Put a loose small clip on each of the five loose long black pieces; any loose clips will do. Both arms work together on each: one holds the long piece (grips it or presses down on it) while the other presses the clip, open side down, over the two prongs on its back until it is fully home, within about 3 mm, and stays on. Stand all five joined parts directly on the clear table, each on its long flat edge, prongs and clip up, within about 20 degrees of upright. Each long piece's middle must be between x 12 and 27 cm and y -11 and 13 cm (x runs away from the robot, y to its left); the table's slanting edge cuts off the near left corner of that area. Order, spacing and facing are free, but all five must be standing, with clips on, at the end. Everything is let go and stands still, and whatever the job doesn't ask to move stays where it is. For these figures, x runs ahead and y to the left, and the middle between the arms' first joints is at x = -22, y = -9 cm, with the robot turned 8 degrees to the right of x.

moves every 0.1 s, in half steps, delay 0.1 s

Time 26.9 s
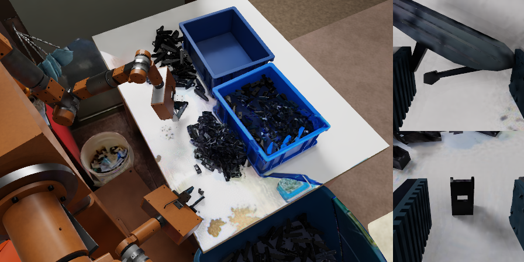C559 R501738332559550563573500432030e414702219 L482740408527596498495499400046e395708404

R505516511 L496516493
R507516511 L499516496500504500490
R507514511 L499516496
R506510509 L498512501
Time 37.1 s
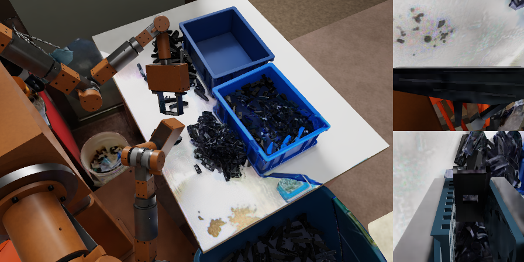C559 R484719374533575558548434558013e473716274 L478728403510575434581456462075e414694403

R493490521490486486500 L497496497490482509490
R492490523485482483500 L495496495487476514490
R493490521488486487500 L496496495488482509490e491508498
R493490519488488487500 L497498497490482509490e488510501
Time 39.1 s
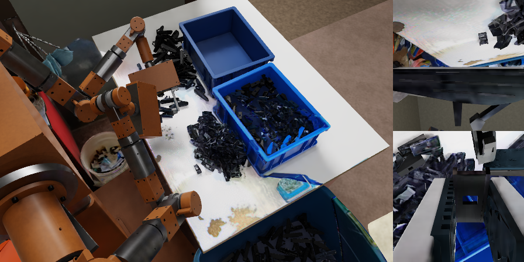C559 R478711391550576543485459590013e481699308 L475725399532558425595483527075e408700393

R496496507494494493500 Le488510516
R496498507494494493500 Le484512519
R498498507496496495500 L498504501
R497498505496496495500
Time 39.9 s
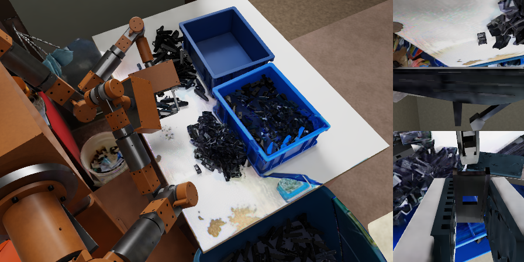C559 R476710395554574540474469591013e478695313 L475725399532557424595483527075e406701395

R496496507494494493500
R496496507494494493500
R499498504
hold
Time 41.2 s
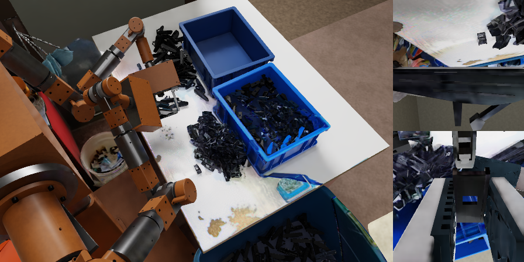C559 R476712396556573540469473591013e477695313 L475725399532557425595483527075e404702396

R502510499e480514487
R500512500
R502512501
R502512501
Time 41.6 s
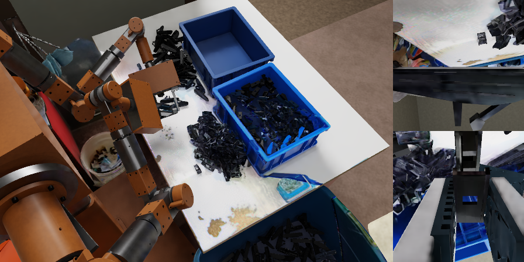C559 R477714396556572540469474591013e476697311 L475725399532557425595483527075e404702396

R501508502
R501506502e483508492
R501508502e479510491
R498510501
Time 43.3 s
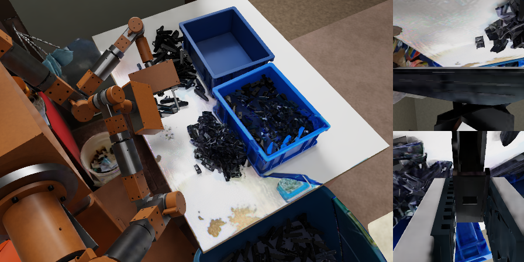C559 R477719399556572541468473591013e471701308 L475725400533558425594484529075e404702397

L500498500500502500514
L500498500500500500508
hold
hold
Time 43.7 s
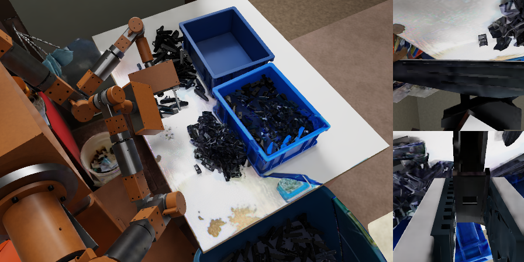C559 R477719398556572541469473591013e471701308 L475725400532558425595484527088e404702397

hold
L504506514510502508500e504496515
L513518546531502523500e517484547
L519522578546500531500e523474570
L516512572540500524500e521476561
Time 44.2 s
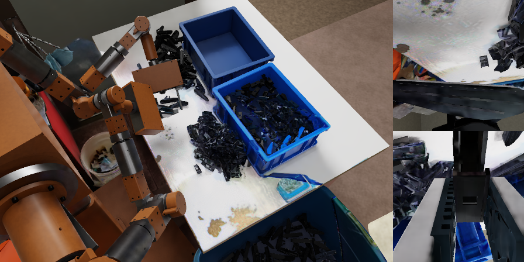C559 R477719398556572541469473591013e471701308 L476728405524571433597491524088e406700401

L507502535519500509500e510488528
L502500508
hold
hold
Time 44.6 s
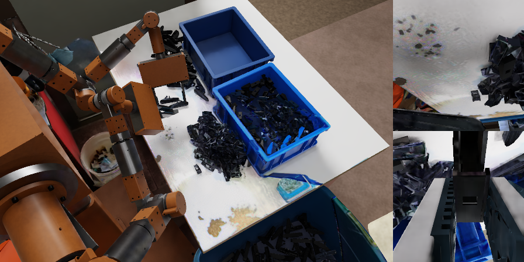C559 R477719398556572541469473591013e471701308 L478728412519580444597494523088e408697408

hold
L507508517510498508500e506494513
L516522560536496519500e514480538
L522526598559494526500e519470555
L517514587551494519500e514472546
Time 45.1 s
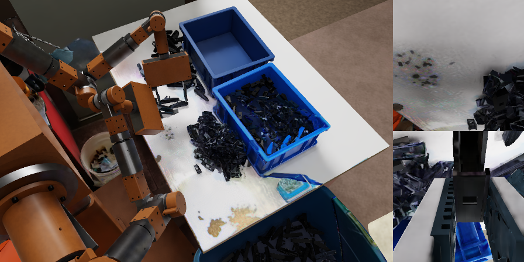C559 R477719398556572541469473591013e471701308 L481733423509593465597500526088e410695413

L507504540522498506500e506488521
L502500508
hold
hold
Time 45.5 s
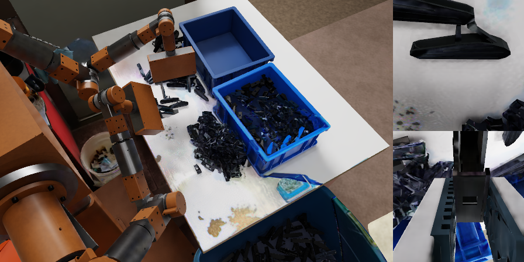C559 R477719398556572541469473591013e471701308 L482733429507597475596500527088e411693417

hold
R498510494494494500500 L501510496
R495522489488488501500 L503520489500502500500
R494526487486486502500 L503524487
R495522489488488501500 L501522489500504500500
R495522489488488501500 L502518491
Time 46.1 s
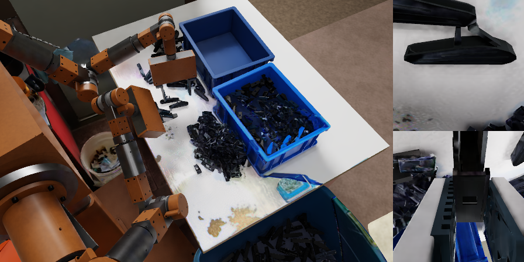C559 R476723396552576539462480590013e472702307 L482737427507597475597499526088e410694416

R492524488486486502500e494510487 L502516491
R494524487486486502500e492510488 L502516491501502502500
R492524488488488503500 L500516494
R494524487488486501500 L501514496
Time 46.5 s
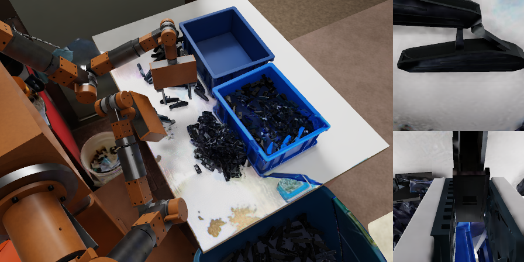C559 R474728393548580536453489588013e472703305 L483740426506597475597500525088e410694416

R494524487486486502500 L501514496
R495522489486486502500 L501512496
R494524491488488501500 L501510496
R494526491490490501500e492506492 L499512498
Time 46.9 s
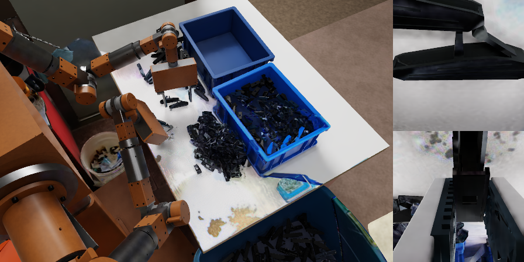C559 R473734391542585532444497583013e473704303 L483743425506597475597500525088e409695415

R496518493494494502500e487508491 L499508498
R496518495496498501500 L499506498
R499520498 L501508498
R499518498 L501506498
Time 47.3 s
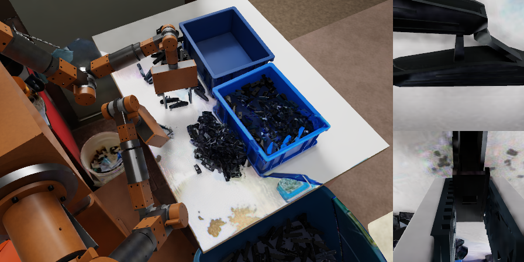C559 R472738390541586531441499581013e472705302 L483745425506597475597500525088e409695415

R501512498
R500510500 L500500500500502500472
R500508500 L500500500500502500472
R500504500500498500515e486506493 L500500500500500500481
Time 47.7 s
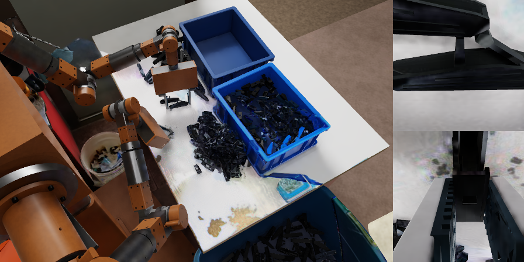C559 R473739390542585531441499581013e472705301 L483745424506597475597500524077e409696415

R500502500500498500515e484506494 L501500502500500500486
R497504497499500502508 L501500502500500500486
L500500500500500500486
R498488501 L502494491
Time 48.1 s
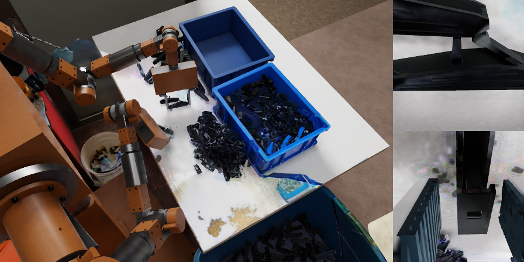C559 R472741390541586531441499581027e470706300 L483745424506597475597500524075e409695414

R496478501 L502490485
R495476504 L504490482
R496474501500500500519 L502484491
R498472499500500500519 L502474499
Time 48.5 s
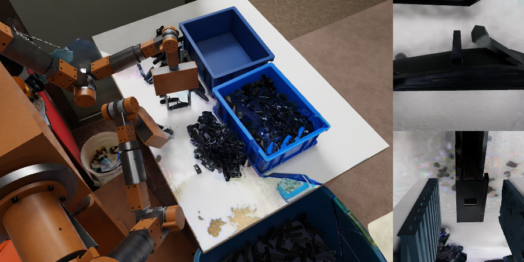C559 R471737389541586530441500581035e469705302 L483743422506597475597500524075e410695413

R498472499500500500511 L503470503
R498476499 L502474501
R496476499 L501476502
R498474499 L501474502
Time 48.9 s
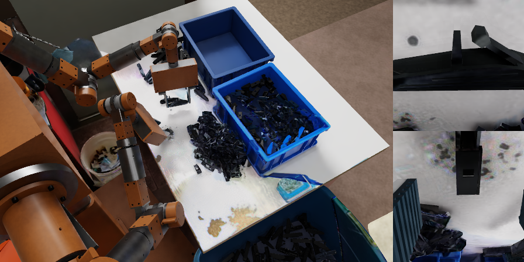C559 R471732389541586530441500581046e469704304 L483739422505597475597501524075e411694413

R498472499 L501472504
R498474499 L501476504
R498486501 L502488501
hold
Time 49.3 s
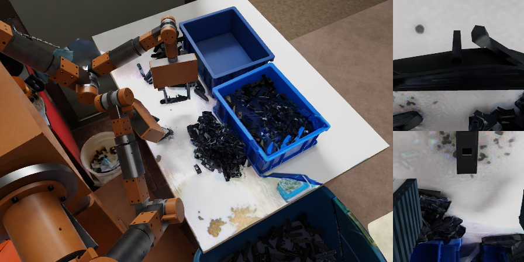C559 R470727389541586530441500581046e469702306 L483734422505597476597501524075e412693414

hold
hold
R503506495500502506500e501502496
R506522484498510521500e509506489
R511538472495520543500e518510481
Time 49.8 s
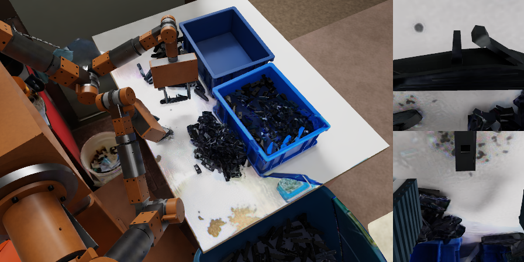C559 R470727389538588529442497582046e470703305 L483734422505597476597501524075e413693414

R517540462493530560500e524514473
R521530457496536568500e528516465
R524514460500536570500e533518460
R528498465504536567500e533516460
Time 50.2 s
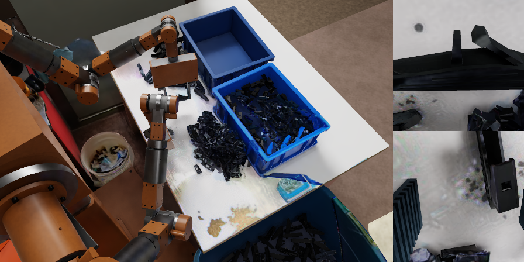C559 R474733380495597524470476592046e476705299 L483734422505597476597501524075e413693414

R534484472506534559500e529512463
R532480479506526544500e523510471
R523486485505516526500e514506482
R511496493503508510500e504504491
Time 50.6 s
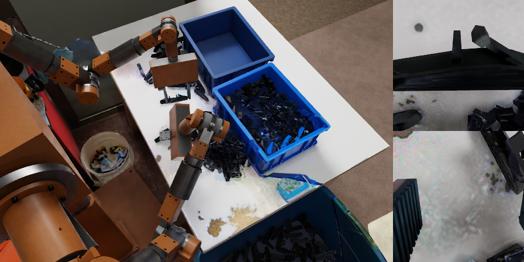C559 R479730376469590530497467594046e481708293 L483733422505597476597501524075e413693414

hold
hold
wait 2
R499504498500504506500e498504494
R495512491503516526500e490514472
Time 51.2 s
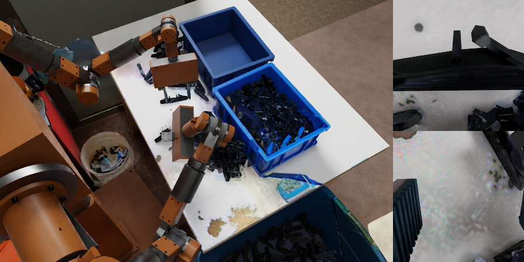C559 R479730375467589531500467594046e480709289 L483733422505597475597501524075e413693414

R497518480509534549500e477530440
R511526466511550565500e466540412
R534524451512562574500e459540393
R563520435510572576500e454534384
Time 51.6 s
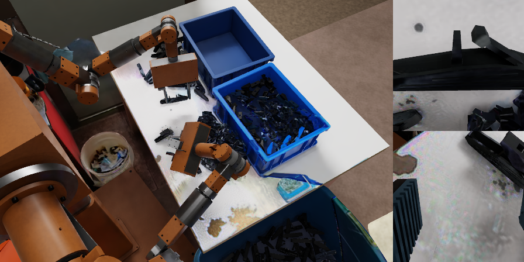C559 R480733371447569550538467586046e476714278 L483733422505597475597501524075e413693414

R590518420509574570500e454526384
R600518411508566560500e457516396
R589516416506554544500e467508418
R559512443503534526500e478504448
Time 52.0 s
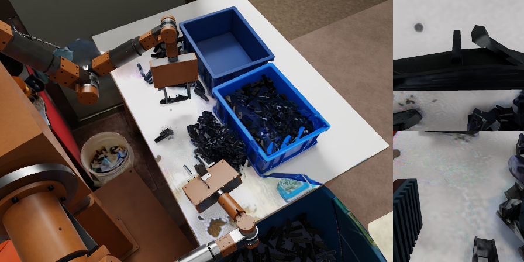C559 R501736353456536582587495548046e467719256 L483733422505597475597501524075e413693414

R522506475501512510500e492500479
R505502495
hold
hold
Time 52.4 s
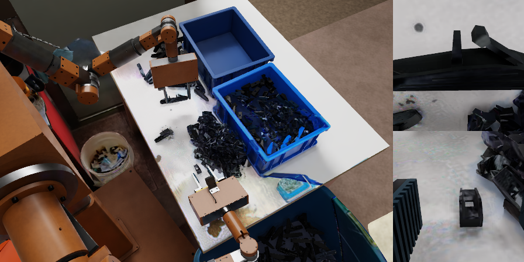C559 R503737350460534585590500543046e465719251 L483733422505597475597501524075e413693414

hold
R498508501500500500476
R501514502500500500476
R499518504502498499484
R499518504502498499495
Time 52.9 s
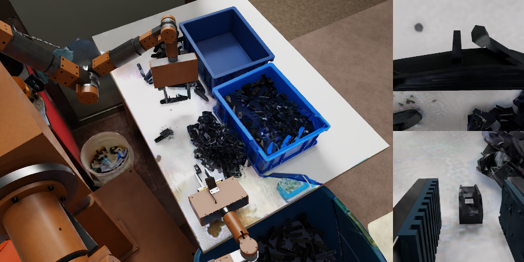C559 R503739350459534585590500543026e465719251 L483733422505597475597501524075e413693414

R498516509
R495514512
R492510515
R490506515
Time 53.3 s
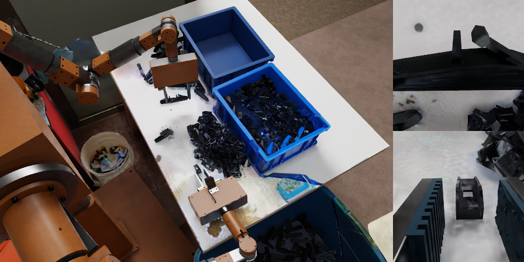C559 R503742352459533585590499544024e465719252 L483733422505597475597501524075e413693414

R491502513
R491502511
R492502508
R492502508
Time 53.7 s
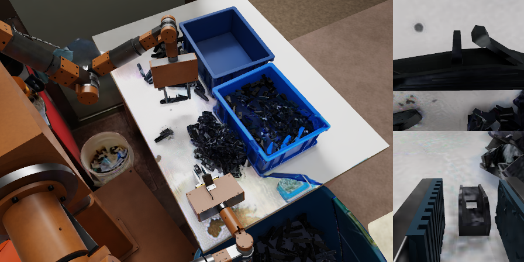C559 R501742355459533585590499544024e464719254 L483733422505597475597501524075e413693414

R495502505
hold
R500500500500500500485
R500498500500500500485
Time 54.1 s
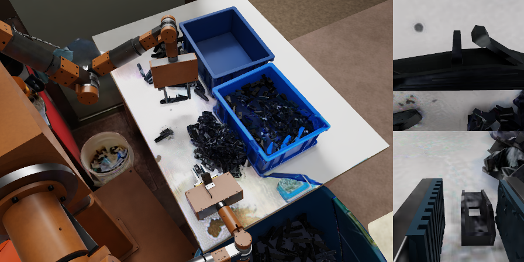C559 R500742356459533585590499544020e463719254 L483733422505597475597501524075e413693414

R500498500500500500492
R500500500500500500495
R500500500500500500495
R500500500500500500495
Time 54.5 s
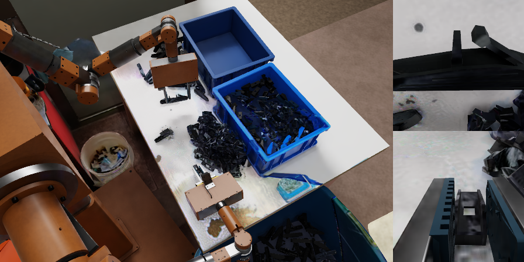C559 R500742356459533585590499544013e463719254 L483733422505597475597501524075e413693414

R503490495
R506480490
R506482490
R507480494500500500504
R507476494
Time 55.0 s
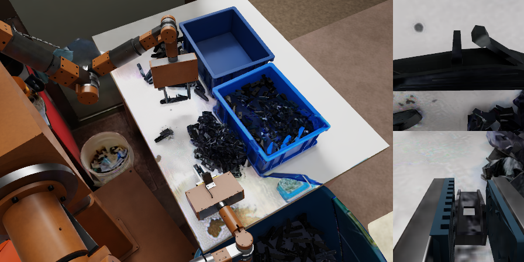C559 R501740355459533585590500544013e464719254 L483733422505597475597501524075e413693414

R506474492500500500490
R505480495
R501492498499500498504
hold
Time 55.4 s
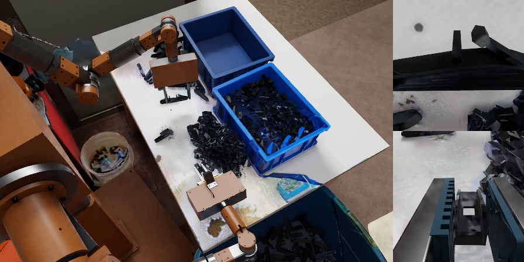C559 R502735354459533585590499544013e464719253 L483733422505597475597501524075e413693414

R500500500500500500490
hold
R502500499500500500504
R497500497484502496500 L495500495504512491490
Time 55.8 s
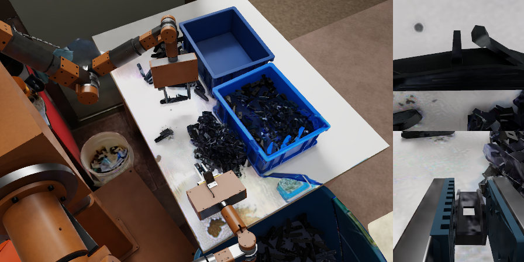C559 R502735353459534585590499544013e465719253 L483733422505597475597501524075e412694414

R492500494469504494490 L489498491508526483490
R490494494466506490490 L486498487510532483490
R493494496466506490504 L488496487511530480490
R492494494464504491500 L488496487511530480490
